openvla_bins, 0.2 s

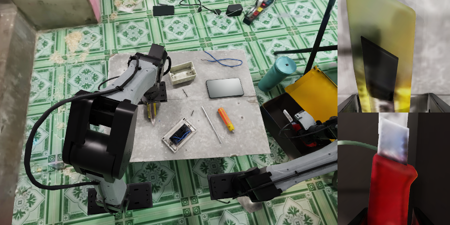R 634 97 867, 13 14 98, 85 -53 -4, 35. L -63 -46 696, -3 29 96, 99 -10 6, 59. Camera 668, 4 -29 -95

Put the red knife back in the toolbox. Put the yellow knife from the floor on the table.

129 130 134 128 128 128 0 129 128 128 128 128 128 156
